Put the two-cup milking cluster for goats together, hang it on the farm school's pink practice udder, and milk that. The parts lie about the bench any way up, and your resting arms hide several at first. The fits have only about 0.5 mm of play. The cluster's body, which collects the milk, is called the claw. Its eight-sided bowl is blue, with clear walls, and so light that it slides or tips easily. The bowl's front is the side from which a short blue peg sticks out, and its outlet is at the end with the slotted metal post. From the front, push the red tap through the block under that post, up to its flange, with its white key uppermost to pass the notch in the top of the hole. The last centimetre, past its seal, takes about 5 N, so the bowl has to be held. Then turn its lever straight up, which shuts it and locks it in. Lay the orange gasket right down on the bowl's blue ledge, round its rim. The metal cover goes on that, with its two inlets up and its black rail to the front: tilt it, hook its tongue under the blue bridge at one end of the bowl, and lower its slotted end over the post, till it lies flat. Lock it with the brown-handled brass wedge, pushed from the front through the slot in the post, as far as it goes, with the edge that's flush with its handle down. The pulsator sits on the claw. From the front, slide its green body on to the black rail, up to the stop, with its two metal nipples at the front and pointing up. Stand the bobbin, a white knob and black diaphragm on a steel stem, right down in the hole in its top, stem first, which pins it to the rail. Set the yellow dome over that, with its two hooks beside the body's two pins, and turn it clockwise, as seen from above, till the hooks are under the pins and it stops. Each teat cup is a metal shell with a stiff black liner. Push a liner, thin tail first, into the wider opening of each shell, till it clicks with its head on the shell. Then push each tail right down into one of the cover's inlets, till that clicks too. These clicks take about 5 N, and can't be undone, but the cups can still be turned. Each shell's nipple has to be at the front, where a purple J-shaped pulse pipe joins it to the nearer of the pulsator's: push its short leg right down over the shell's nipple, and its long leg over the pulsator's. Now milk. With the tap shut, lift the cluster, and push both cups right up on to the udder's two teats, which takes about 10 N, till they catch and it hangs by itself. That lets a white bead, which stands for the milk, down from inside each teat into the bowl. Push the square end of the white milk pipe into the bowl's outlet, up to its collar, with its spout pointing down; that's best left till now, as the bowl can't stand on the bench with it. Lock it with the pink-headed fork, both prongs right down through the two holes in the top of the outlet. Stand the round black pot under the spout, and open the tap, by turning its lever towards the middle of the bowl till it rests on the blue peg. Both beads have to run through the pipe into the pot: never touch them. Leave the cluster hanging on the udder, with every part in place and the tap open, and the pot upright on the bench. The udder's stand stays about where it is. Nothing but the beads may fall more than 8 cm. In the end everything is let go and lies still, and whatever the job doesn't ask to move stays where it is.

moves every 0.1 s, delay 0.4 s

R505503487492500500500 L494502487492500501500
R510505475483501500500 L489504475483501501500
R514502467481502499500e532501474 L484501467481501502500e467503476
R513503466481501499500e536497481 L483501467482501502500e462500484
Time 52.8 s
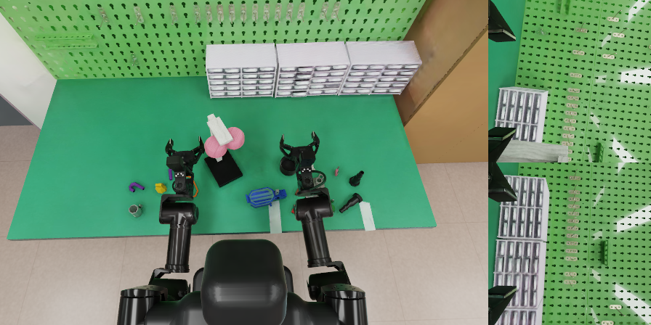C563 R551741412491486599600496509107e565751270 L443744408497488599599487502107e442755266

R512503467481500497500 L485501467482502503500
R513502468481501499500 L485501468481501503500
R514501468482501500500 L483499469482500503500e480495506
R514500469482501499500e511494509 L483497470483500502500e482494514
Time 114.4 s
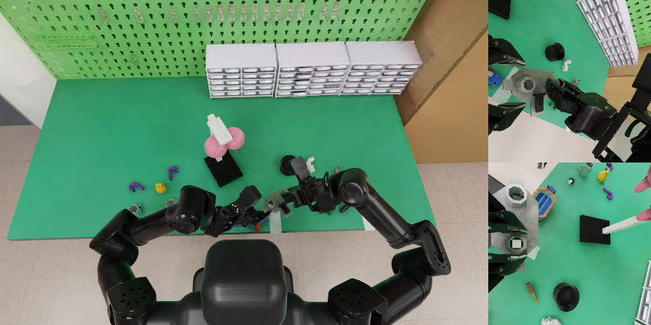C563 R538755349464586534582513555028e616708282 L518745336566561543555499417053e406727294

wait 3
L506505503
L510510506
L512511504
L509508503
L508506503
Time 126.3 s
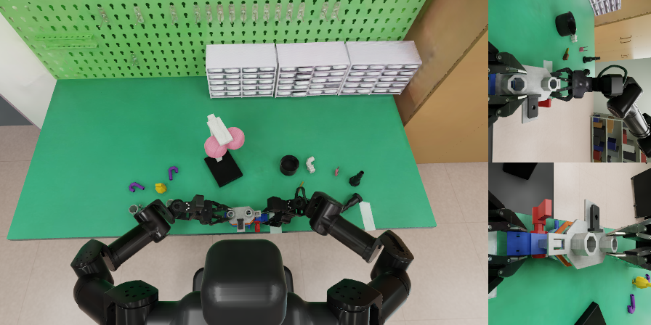C563 R520806340433574498497500600032e605726280 L487788339593536503504499400028e392729275

hold
hold
hold
hold
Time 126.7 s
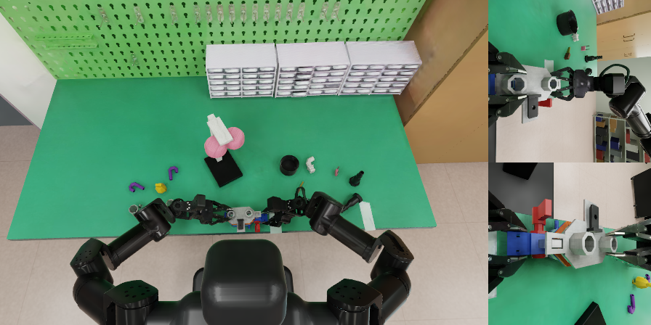C563 R520806340433574498497500600032e605726280 L488788339592538503503499400028e392728276

hold
hold
L501501500500500504490
L502502500500500507490
L502501500500500510490
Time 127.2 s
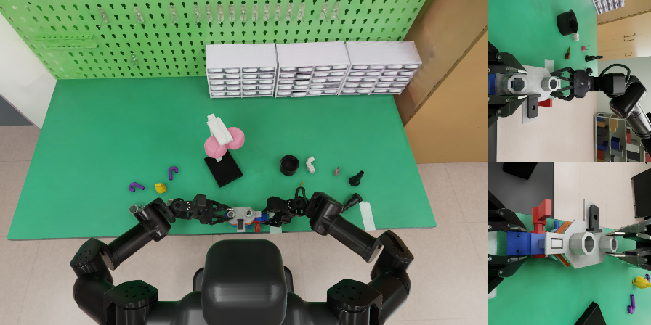C563 R520806340433574498497500600032e605726280 L487788339592539503503499400028e391728276

L502502500500500512490
L501501500500500508490
hold
hold
hold
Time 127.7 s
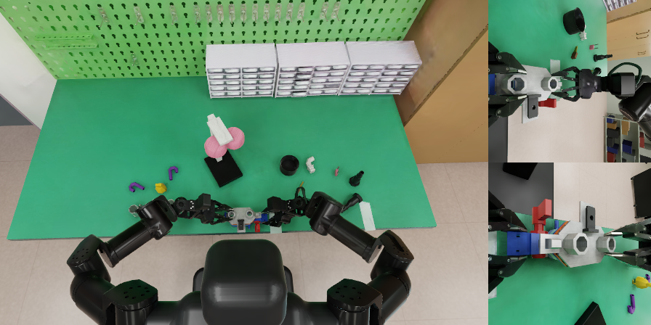C563 R520806340433574498497500600032e605726280 L488789339587549503503499400028e390726277

hold
R500500500500500500516 L500501500500500500515
R500500500500500500516 L500501500500500500515
R500500500500500500513 L500501500500500500512
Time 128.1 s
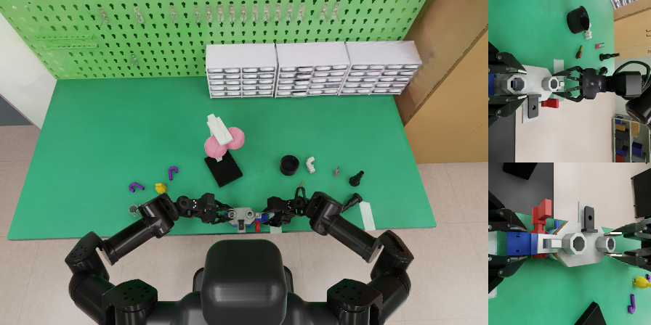C563 R520806340433574498497500600032e605726280 L488789339585553503503499400028e390724278

hold
hold
hold
hold
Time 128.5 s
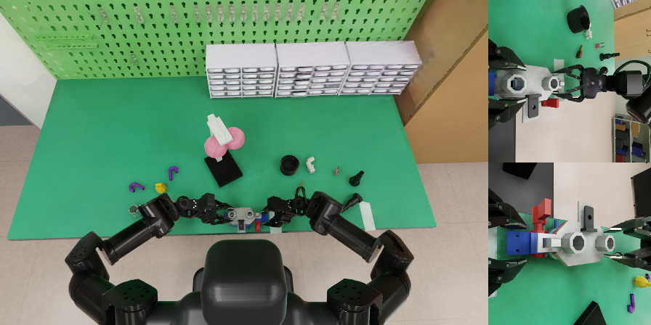C563 R520806341433574498497500600044e605725280 L488789339585553502503499400040e390724278

R510489499 L489492500
R520478500 L477485500
R522480502 L476486501
R522487508506496498500 L489500501501500502537
R523490512511490496500 L499511500500500504537
R522495515511490495500 L504524500500500504526
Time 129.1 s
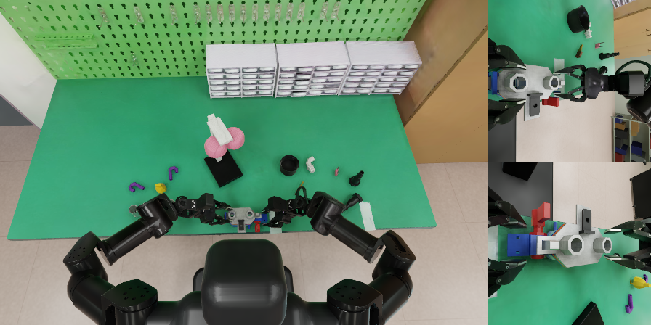C563 R522803340433574497496500600046e607724280 L486788339585553502503499400041e389723277

R518499514509491495500 L505532501500500502508
R514501512509491496500 L505536500500500501500
R515501515510489494500 L503523499
R517501516510488492500 L501508499
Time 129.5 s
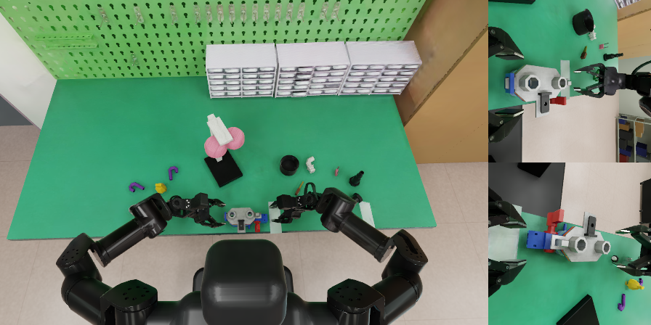C563 R530797344435576499488490599046e611719279 L482789339583556502503500400073e387722276

R517500519510487491493
R518500519510486490493
R518499519508486489494
R518499519507486488500
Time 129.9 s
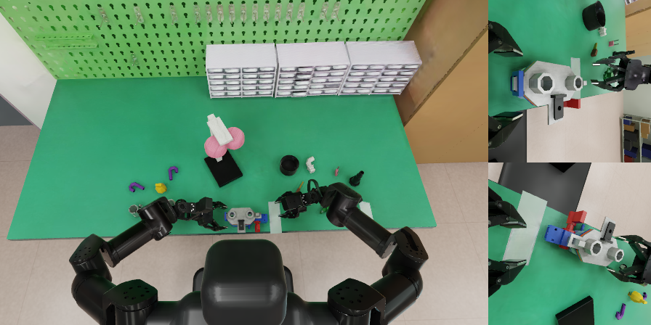C563 R536797349441581501472478593046e610718281 L483800339582557502503500400077e391726277

R517498520507487487500
R516498520506487486500
R515498519504487486500
R515498519503488486500
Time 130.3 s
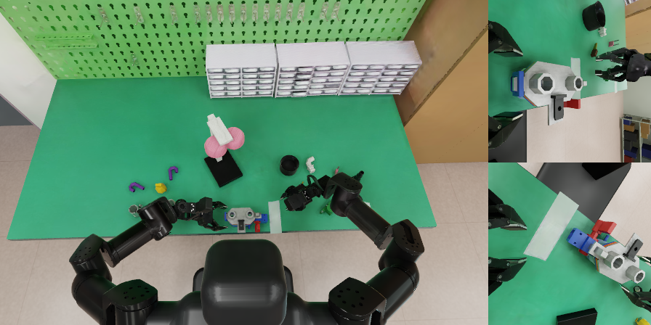C563 R544798356453588501449472582040e608716287 L483800339582557502503500400077e391727278

R509498513502493491500
R507498511502494492500
R510501510501493490500
R509500511500493490500
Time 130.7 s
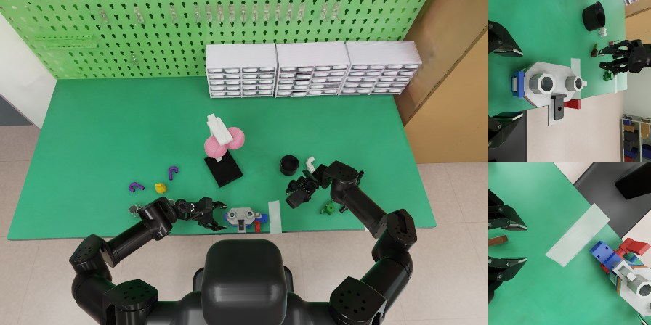C563 R551798363472596501430479568039e603713294 L483800339582557502503500400077e391727278

R504499507500496494500
R504499506501497495500e493502505
R506500505500496495500
R504501505499496495500
